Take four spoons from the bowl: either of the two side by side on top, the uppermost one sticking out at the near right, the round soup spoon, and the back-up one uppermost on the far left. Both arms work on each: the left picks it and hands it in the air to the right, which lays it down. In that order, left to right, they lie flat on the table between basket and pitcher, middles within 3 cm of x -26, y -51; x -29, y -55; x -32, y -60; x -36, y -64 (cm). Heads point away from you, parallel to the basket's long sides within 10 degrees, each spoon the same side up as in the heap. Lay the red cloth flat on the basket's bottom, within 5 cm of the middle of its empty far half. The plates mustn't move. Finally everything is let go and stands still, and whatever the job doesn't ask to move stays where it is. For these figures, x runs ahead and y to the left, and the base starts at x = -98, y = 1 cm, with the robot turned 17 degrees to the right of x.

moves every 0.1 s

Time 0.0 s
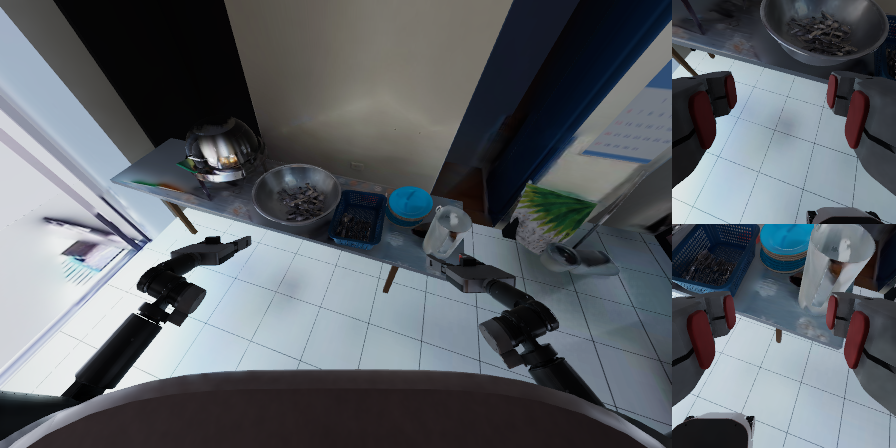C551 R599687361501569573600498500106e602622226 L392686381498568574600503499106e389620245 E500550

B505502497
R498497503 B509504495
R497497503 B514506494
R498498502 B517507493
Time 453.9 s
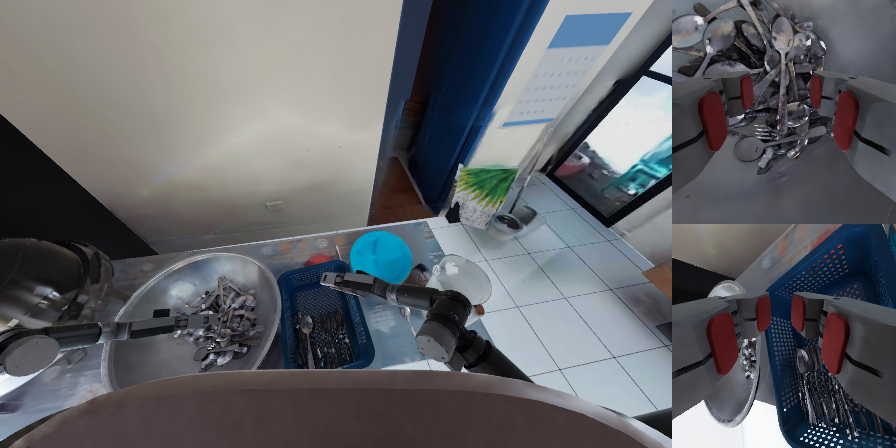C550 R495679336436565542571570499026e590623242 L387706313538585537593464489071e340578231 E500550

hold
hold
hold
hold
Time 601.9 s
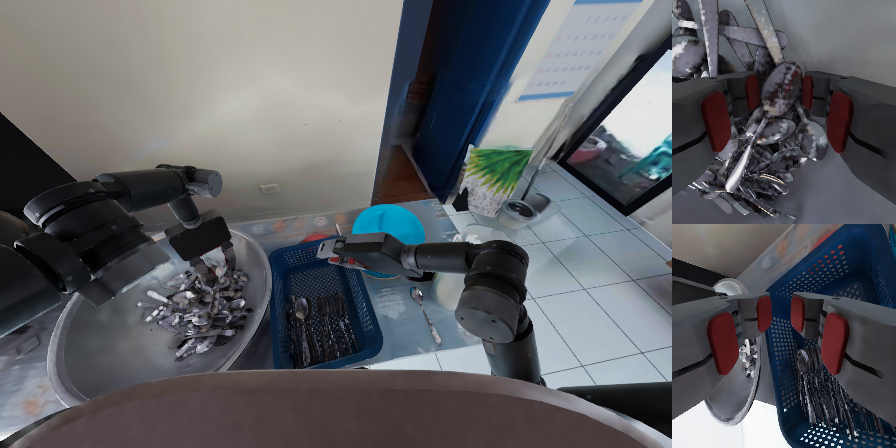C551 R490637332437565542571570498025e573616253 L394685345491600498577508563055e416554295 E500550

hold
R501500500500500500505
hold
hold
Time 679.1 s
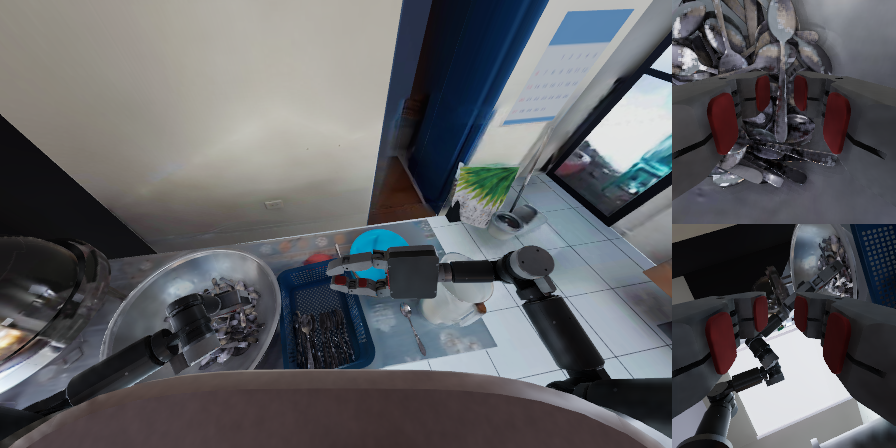C551 R494639319403522508518592466036e603618251 L406713326488594533594500534031e380619245 E500550

R500500501
hold
L500500500500500500507
hold
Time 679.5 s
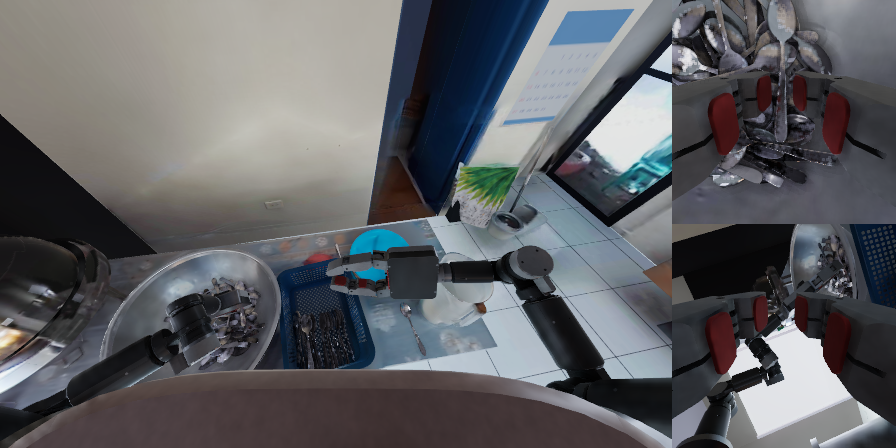C551 R494639319403522508518592466033e603618251 L406713326488594533594500534026e380619244 E500550

hold
L500499500500500500508
hold
hold
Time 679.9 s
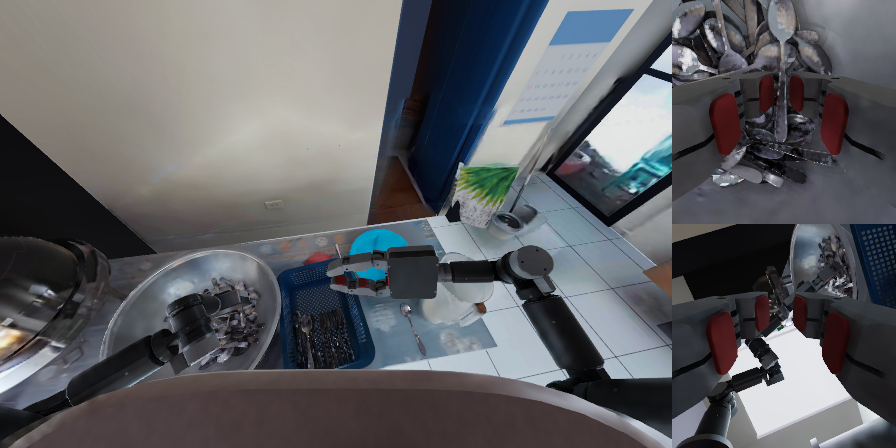C551 R494639319403522508518592466031e603618251 L406713326488594533594500534027e380619244 E500550

L500500500500500500506
R500499500500500500506
hold
hold
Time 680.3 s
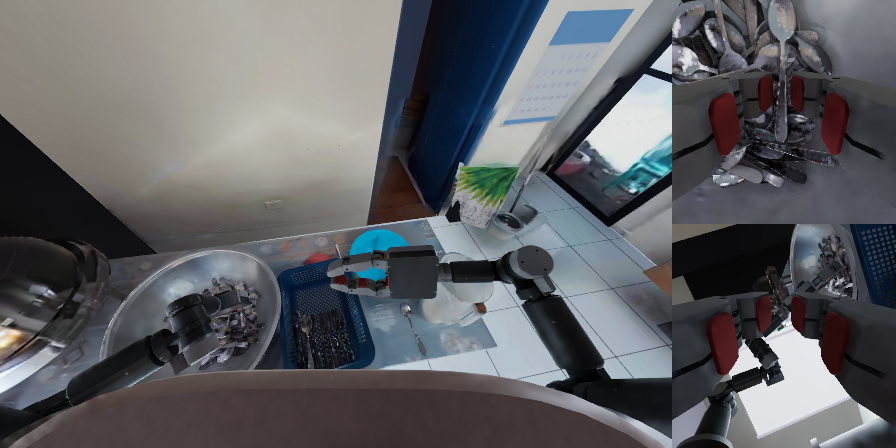C551 R494639319403522508518592466028e603618251 L406713325488594533594500534025e380619244 E500550

R500500500500500500506 L500499500500500500506
R500499499
hold
R500500500500500500506 L500500500500500500508
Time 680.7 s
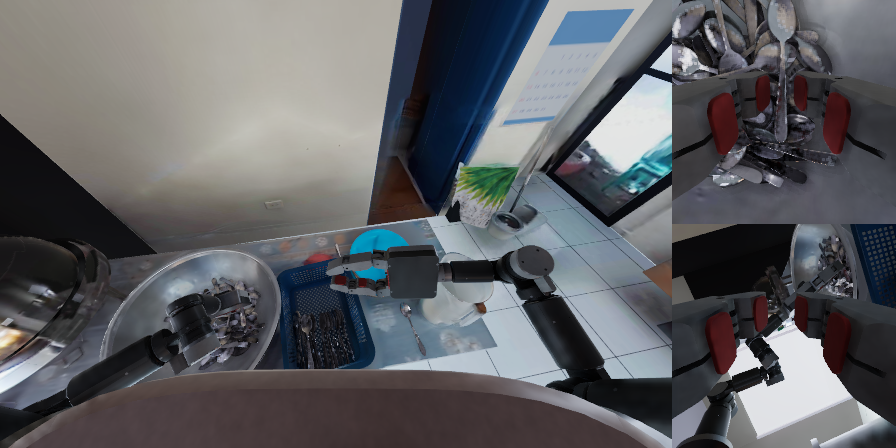C551 R494638319403521508518592466036e603618251 L406713325488594533594500534033e380619244 E500550

hold
hold
L500499501500500500507
hold
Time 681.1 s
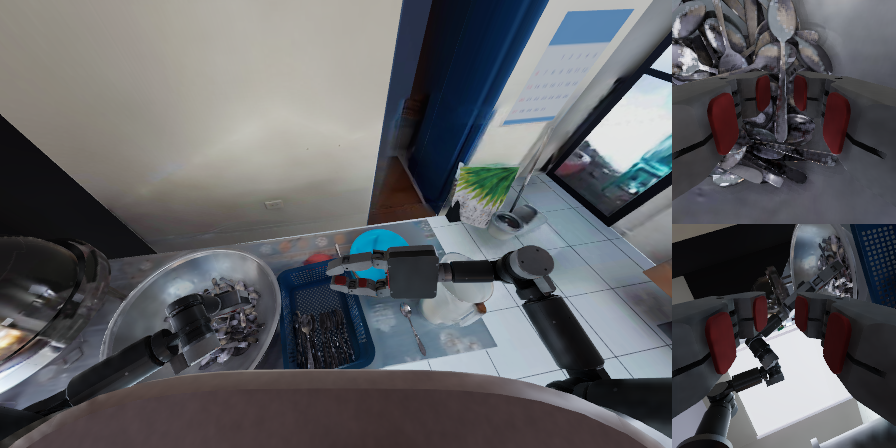C551 R494638319403522508518592466034e603618251 L406713325488594533594500534028e380619244 E500550

hold
L500499500500500500506
L500499500500500500506
hold
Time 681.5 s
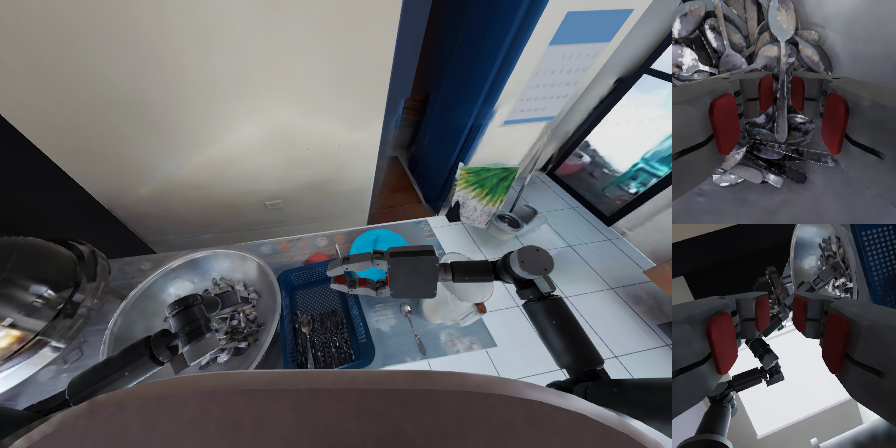C551 R494638319403522508518592466032e603618251 L406713325488594533594500534027e380619244 E500550

L500500500500500500505
L500500500500500500506
hold
hold
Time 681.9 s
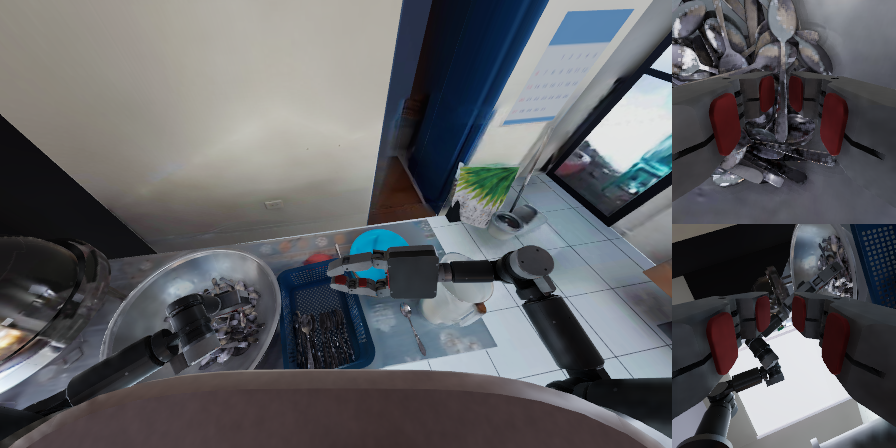C551 R494638319403522508518592466033e603618251 L406713325488594533594500534028e380619244 E500550

L500499500500500500509
hold
hold
L500500500500500500506
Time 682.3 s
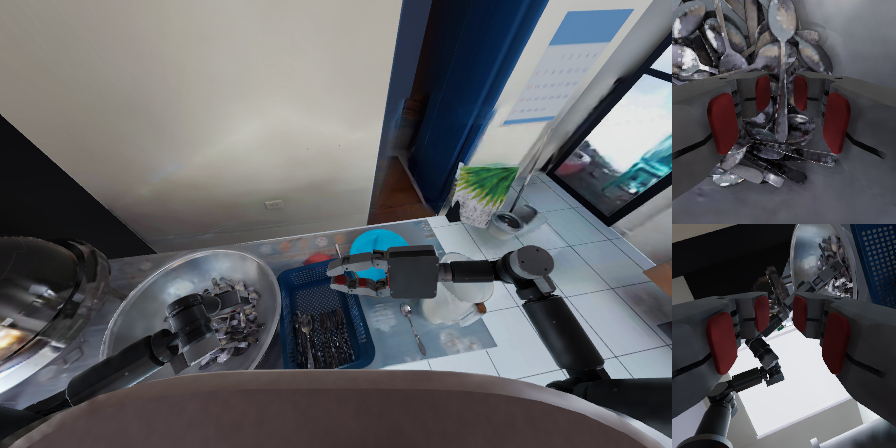C551 R494638319403522508518592466035e603618251 L406713325488594533594500534033e380619244 E500550

R500499500500500500505
hold
L500499500500500500506
R500499500500500500506
